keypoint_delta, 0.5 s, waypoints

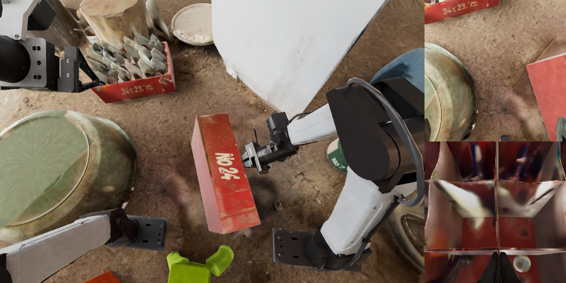R 56 602 161, -82 55 -18, 23 2 -97, 2. L -280 255 236, 3 89 45, 100 0 -8, 98. Camera 789, -4 92 39, 100 4 0

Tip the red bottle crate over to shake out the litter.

R572548506473440487471439495 L500500500
